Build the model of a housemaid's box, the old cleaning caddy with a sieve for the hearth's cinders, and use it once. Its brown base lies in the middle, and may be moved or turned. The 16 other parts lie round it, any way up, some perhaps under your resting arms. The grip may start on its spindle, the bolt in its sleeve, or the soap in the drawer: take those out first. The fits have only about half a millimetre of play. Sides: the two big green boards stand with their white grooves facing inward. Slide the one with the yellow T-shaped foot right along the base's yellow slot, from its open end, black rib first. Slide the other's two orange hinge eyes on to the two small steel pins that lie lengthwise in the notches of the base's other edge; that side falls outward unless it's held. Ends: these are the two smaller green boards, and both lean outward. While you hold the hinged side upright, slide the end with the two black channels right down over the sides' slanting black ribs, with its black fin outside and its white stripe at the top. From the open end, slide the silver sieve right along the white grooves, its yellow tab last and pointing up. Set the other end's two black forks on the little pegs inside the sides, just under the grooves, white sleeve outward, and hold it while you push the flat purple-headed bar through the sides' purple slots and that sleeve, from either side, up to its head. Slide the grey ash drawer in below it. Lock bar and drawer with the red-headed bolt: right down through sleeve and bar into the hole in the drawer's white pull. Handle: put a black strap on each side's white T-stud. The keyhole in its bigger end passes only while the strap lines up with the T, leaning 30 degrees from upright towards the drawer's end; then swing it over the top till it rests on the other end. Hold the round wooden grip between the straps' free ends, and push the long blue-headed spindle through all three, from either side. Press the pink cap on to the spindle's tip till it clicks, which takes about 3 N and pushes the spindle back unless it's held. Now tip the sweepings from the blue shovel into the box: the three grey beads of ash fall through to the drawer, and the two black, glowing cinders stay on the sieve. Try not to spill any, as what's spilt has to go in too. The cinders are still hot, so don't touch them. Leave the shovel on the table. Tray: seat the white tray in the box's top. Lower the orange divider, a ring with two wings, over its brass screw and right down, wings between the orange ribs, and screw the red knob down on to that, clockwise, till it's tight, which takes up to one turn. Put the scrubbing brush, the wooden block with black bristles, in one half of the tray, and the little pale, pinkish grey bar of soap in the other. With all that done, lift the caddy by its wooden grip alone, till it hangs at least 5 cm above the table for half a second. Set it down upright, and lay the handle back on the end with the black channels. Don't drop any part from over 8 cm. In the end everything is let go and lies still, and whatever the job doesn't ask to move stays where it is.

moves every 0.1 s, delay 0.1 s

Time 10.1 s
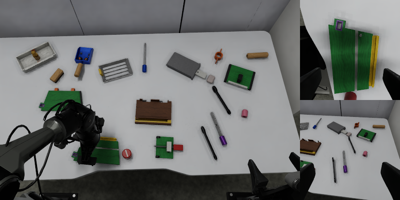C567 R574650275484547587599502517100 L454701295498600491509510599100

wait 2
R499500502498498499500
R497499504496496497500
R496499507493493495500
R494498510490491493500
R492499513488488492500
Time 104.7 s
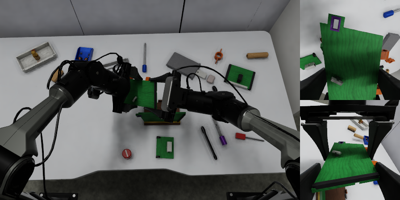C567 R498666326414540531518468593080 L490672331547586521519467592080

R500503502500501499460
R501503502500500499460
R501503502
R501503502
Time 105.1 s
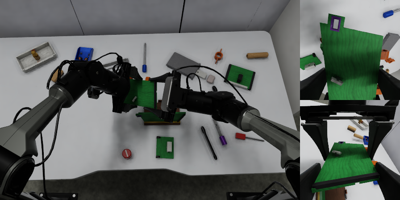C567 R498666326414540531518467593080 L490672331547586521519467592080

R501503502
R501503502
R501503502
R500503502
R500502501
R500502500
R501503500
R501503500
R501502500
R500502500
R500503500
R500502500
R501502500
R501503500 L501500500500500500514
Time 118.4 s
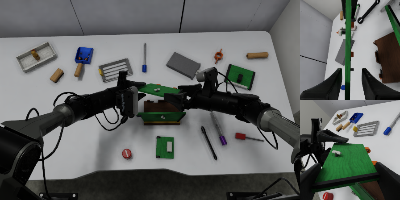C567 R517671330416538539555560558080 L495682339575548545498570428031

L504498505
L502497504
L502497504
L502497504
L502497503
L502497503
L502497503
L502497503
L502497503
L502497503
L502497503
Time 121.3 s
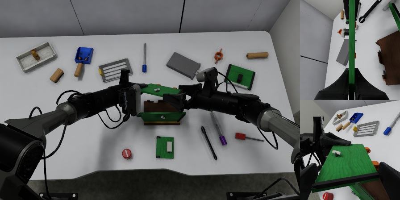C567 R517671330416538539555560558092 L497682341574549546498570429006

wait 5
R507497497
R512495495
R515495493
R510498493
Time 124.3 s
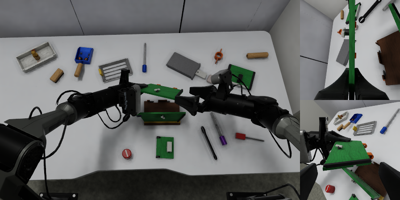C567 R525667326416537540554560559093 L497682340574549546498570429006

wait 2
L496501515502495504495
L492502529503489507495
L488504540503485510495
L486507543501483510495
L485510540499483511495
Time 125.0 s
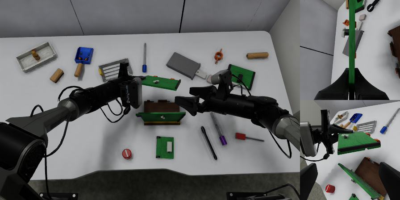C567 R525667326416537540554560559093 L494681349566551555501573432006

L484511537497483511495
L484512532495483511495
L484513529494484511495
L486515524492485511495
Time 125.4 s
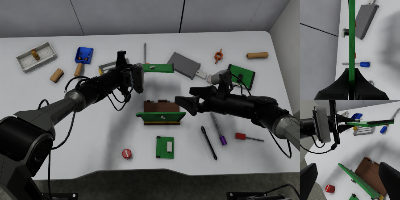C567 R525667326416537540554560559093 L489683362548559565505572431006

L487515519490486511495
L490517513487487510495
L492517508485488509495
L496519501483490508495
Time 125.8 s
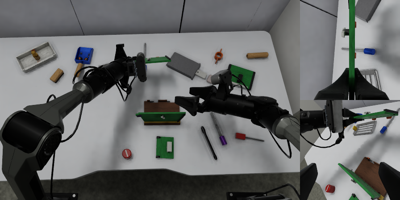C567 R525667326416537540554560559093 L484686369530570565509566425006

L500519495482492507495
L505519489481495506495
L508518485479497504495
L512516480479499503495
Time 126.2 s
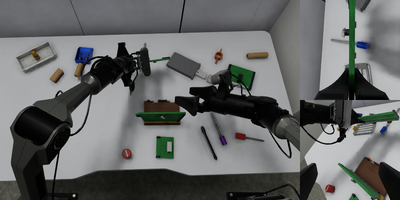C567 R525667326416537540554560559093 L483691368519582554513552416006

L515515477478500502495
L518512474478503501495
L520511471478505500495
L522508469479507499495
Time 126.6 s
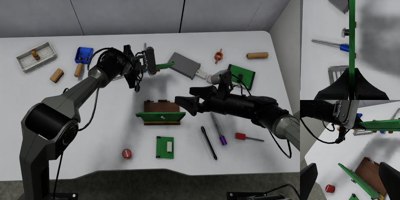C567 R525667326416537540554560559093 L488694362518592535513533407006

L523506467479508498495
L523504467480509497495
L522503469482509497495
L518502474486508498495
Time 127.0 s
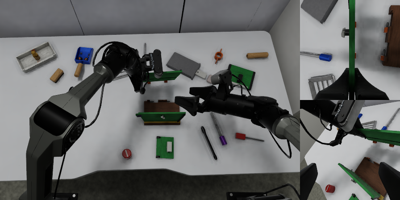C567 R525667326416537540554560558093 L494694354522596515508514401006

L513506478489507498495
L510510481492506499495
L508512483493505499495
L507512484494504500495
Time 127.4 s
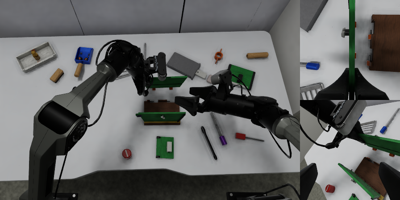C567 R525667326416537540554560558093 L498694349525597505503504400006

L505511486494504500495
L503513487495503500495
L501515488496503501495
L501516488496502501495
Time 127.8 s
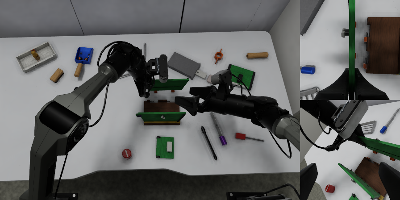C567 R525667326416537540554560558093 L499696348526597503502502400006

L502515490497502500495
L502512492498502500495
L503509493
L503507493498502500495
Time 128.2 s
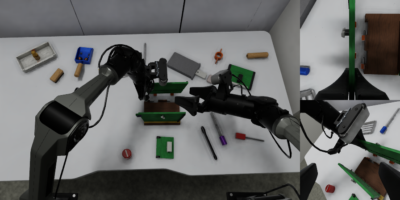C567 R525667326416537540554560558093 L499698346525597502502501400006

L503506493498502500495
L502506493498502500495
L502506493498502500495
L502505494498502500495
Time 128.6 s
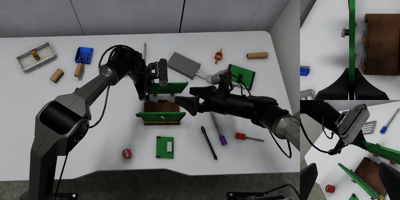C567 R525667326416537540554560558093 L499699346526597502502502400006

L502505494498502500495
L502504494498502500495
L502504494498502500495
L502504494498502500495
L502504494498502500495
L502504494498502500495
L502504494498502500495
L501504495
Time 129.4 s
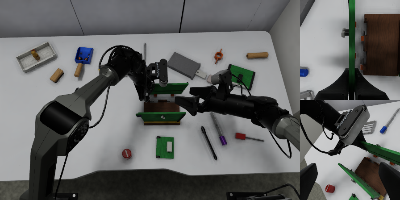C567 R525667326416537540554560558093 L499699346526597502501501400006

L500503497
L500503498
L500503498
L500502498
L500502498
L500502498
L499502498
L499503498
L500502498
L500502498
L500502499
L499502499
L499503497
L500503495
L500504494
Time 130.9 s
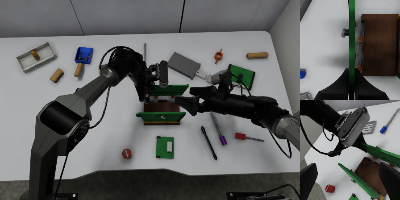C567 R525667326416537540554560558093 L499700345526597500500500400006

L500503494
L501501495501499500495
L501499496
L501499495
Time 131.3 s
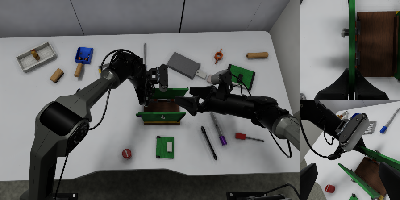C567 R525667326416537540554560558093 L499701342525597499500499400006

L500500495
L500500497
hold
hold
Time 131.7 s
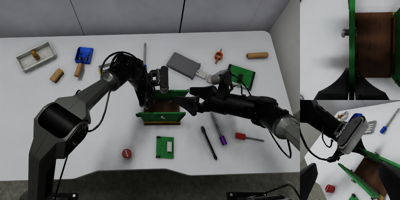C567 R525667326416537540554560558093 L500702341525597500500500400006

hold
hold
hold
hold
hold
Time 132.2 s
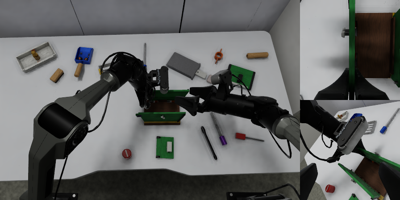C567 R525667326416537540554560558093 L500702341525597500501500400006

hold
L497500501
L496500502
L495500502
L494500502
L494499501
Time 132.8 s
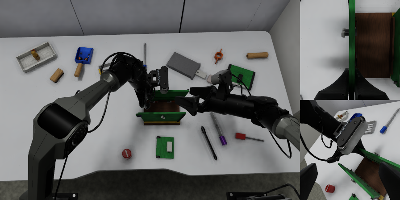C567 R525667326416537540554560558093 L500702341526597500501500400006

L493499501
L493500501
L492500501
L494500501
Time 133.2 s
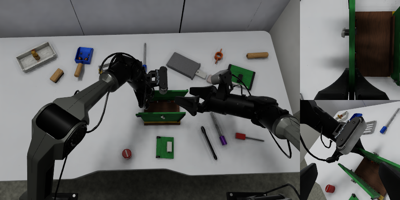C567 R525667326416537540554560558093 L499701341526597501501500400006

L495500501
L496500501
L496499501
L496499501
L497500501
L497500501
L497500501
L497500501
L497500501
L497500501
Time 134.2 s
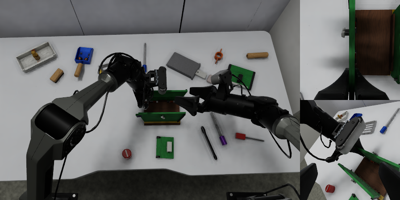C567 R525667326416537540554560558093 L498701341525597501501500400006

L497500501
L497500501
L498500501
hold
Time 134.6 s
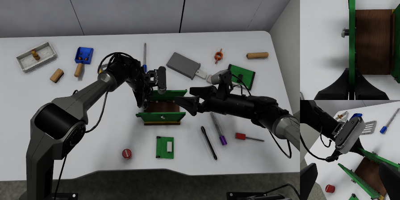C567 R525667326416537540554560558093 L498701341526597500500500400006

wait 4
L498500500500499501495
L496500500
L497500500
L497500500
hold
hold
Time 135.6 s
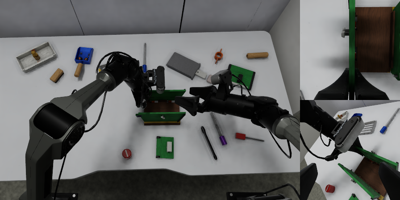C567 R525667326416537540554560558093 L497701341525597500501499400006

hold
hold
hold
hold
L502501499
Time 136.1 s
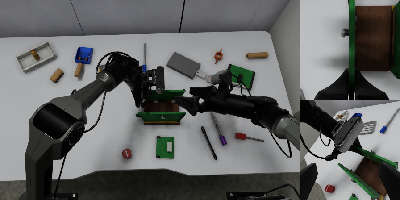C567 R525667326416537540554560558093 L496701341525597500501500400006

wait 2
L499500500
L498500500
L496500500
L495500500
L496500500
L498500500
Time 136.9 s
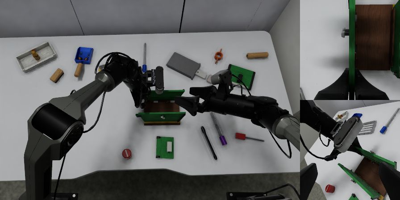C567 R525667326416537540554560558093 L495701340525597500501500400006

hold
hold
R501495515505505503460
R501490529509510506460
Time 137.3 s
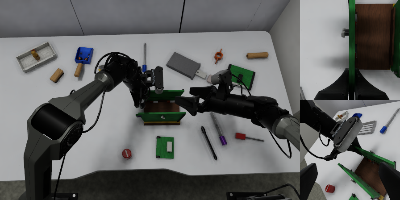C567 R525667327416537540554560559086 L495701340525597500502500400006

R506488541513515508461
R510487546514518507480
R515490546514520505492
R519492545513521503500
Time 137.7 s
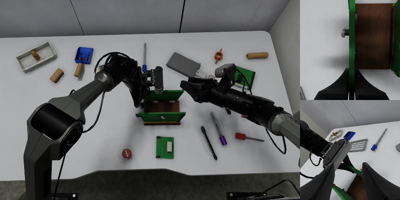C567 R528665338422526557560557557041 L495701341525597500501500400006

R524497543512522501500
R528501541510522499500
R520500528507515499500
R522503524505515497500
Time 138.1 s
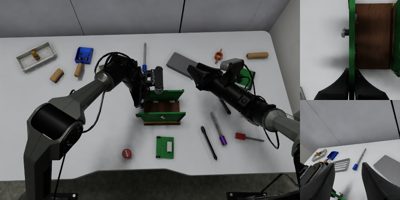C567 R535665351437518576572551547040 L495701341525597500501500400006

R525505525505517496500
R520505520504514496500
R524508520503516495500
R528511520502517494500
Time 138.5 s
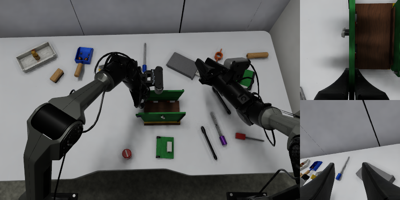C567 R543668357452517586581546536040 L495701341525597500501500400006

R522509515501513495500
R526512514500514494500
R528514513499516493500
R523511511500513494500
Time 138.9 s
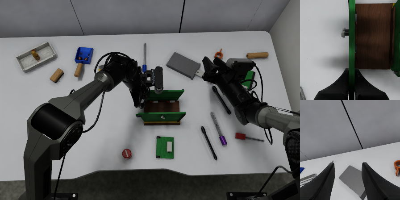C567 R551673362467521592589540522040 L495701341525597500501500400006

R526514509498514493500
R528518508497515492500
R522514506497512493500
R525517503496513492500
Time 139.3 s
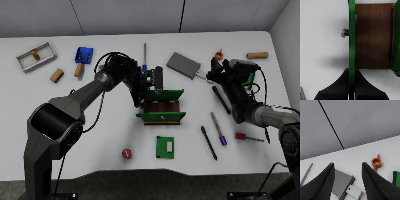C567 R560679364485526595594533506040 L495701341525597500501500400006

R527520501495513491500
R522516501496511493500
R524519498494512493500
R526521496492513492500
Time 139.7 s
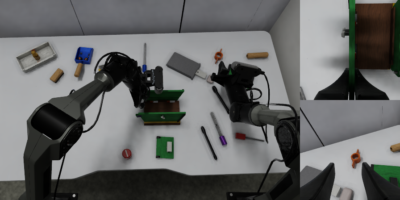C567 R569686363501533594597524491040 L495701341525597500501500400006

R520517496494510493500
R520519494493510493500
R518518493493509493500
R518518492492509493500
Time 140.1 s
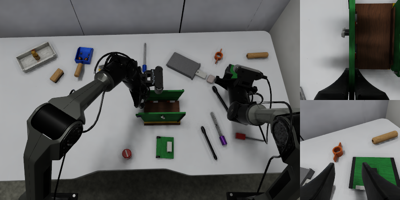C567 R576693361515541590596514478040 L495701341525597500501500400006

R512511495495506495500
R509509496495505496500
R507508496496504497500
R507508496496504497500
